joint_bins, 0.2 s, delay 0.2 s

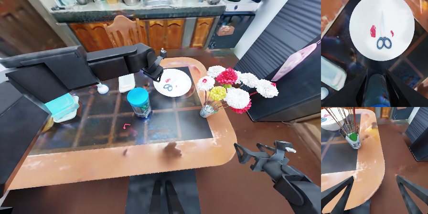R joints 53 15 -33 -127 -33 15 31, 270 -363 101, 79 0 -62, 0 -100 0, 99. L joints 70 -27 -83 94 73 24 -69, 607 55 174, 24 -22 -95, -66 -75 0, 41. Torso joints 68. Base. Camera 216 27 533, 50 0 -87, 1 -100 0

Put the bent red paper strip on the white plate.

128 128 128 128 128 128 128 253 128 113 131 151 128 134 124 107 128 128 128 128
